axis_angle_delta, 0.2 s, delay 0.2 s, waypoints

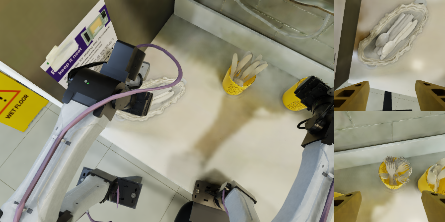R 303 -393 231, 64 -44 -63, -58 -81 -2, 74. L 251 114 200, 29 -6 -95, -22 -98 0, 55. Camera 63 12 760, 28 1 -96, 9 -100 1

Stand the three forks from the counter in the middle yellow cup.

done
